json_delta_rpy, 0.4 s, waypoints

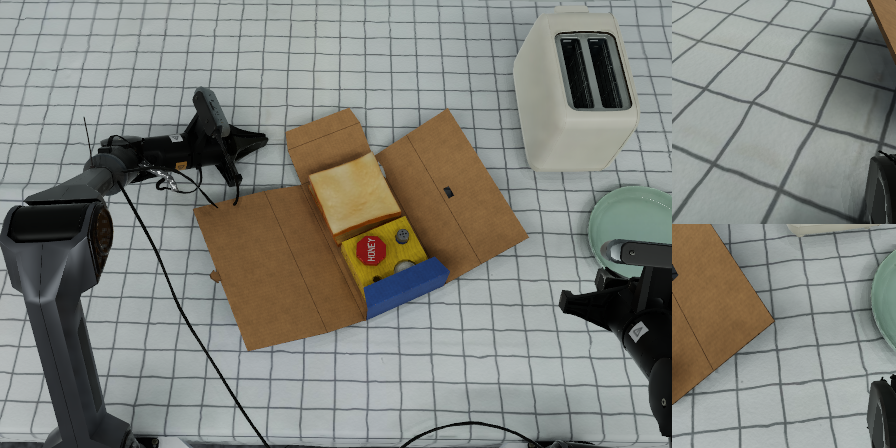R 215 -316 187, 69 -6 -72, -10 -100 -1, 0. L 506 144 25, 40 -82 -41, -90 -43 -2, 0. Camera -2 7 857, 39 1 -92, 1 -100 0

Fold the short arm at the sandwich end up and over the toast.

{"right": {"position": {"x": 0.9, "y": -1.0, "z": 4.9}, "rotation": {"roll": -0.9, "pitch": -1.4, "yaw": 0.3}}, "left": {"position": {"x": -2.9, "y": -3.2, "z": -3.9}, "rotation": {"roll": -0.9, "pitch": 0.9, "yaw": -0.4}}}
